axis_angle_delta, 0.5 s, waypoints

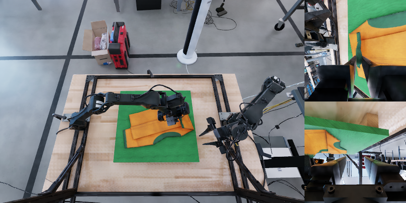R -112 -246 152, -20 80 -57, -97 -25 -2, 40. L 20 -135 142, -5 -59 -81, -4 81 -59, 12. Camera -259 9 931, 42 1 -91, 0 -100 -1

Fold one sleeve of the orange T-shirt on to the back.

right rotation: 0.52 0.83 0.21 0.1; gripper: 4.0
left position: -0.2 0.3 -0.7; rotation: -0.98 0.17 -0.05 0.3; gripper: 0.0
